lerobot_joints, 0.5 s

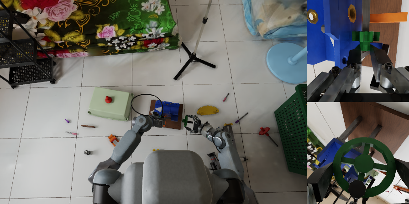R joints -81 60 26 91 147 -26 35, 389 -175 143, 52 63 -57, -79 11 -60, 84. L joints 59 -73 3 -100 61 21 63, 414 11 149, 36 -31 -88, -90 12 -41, 14. Camera 59 51 1515, 32 0 -95, 0 -100 0
{"right_j1.pos": -80.8, "right_j2.pos": 59.6, "right_j3.pos": 25.6, "right_j4.pos": 91.2, "right_j5.pos": 146.8, "right_j6.pos": -25.5, "right_j7.pos": 34.7, "right_grip.pos": 83, "left_j1.pos": 59.0, "left_j2.pos": -72.6, "left_j3.pos": 3.4, "left_j4.pos": -100.0, "left_j5.pos": 60.8, "left_j6.pos": 21.4, "left_j7.pos": 63.0, "left_grip.pos": 13}

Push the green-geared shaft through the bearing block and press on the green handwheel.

{"right_j1.pos": -80.8, "right_j2.pos": 59.6, "right_j3.pos": 25.6, "right_j4.pos": 91.2, "right_j5.pos": 146.8, "right_j6.pos": -25.5, "right_j7.pos": 34.7, "right_grip.pos": 70, "left_j1.pos": 58.6, "left_j2.pos": -74.4, "left_j3.pos": 4.8, "left_j4.pos": -99.4, "left_j5.pos": 62.1, "left_j6.pos": 22.6, "left_j7.pos": 62.9, "left_grip.pos": 0}
